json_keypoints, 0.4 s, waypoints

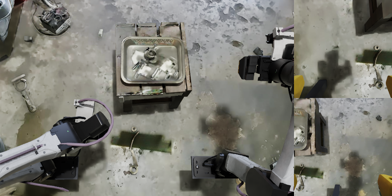R 272 -351 318, 49 1 -87, 1 -100 0, 94. L 157 173 40, 42 0 -91, -5 -100 -2, 94. Camera 1 5 976, 26 -5 -96, 0 -100 5
{"right": {"points": [213.8, -352.0, 423.1, 271.7, -294.2, 318.5, 272.7, -408.2, 318.2]}, "left": {"points": [106.8, 173.1, 148.9, 154.5, 116.3, 38.7, 160.0, 230.1, 41.3]}}

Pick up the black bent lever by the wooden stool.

{"left": {"points": [35.7, 87.7, 21.3, 92.7, 32.2, -85.1, 93.1, 146.2, -83.3]}}
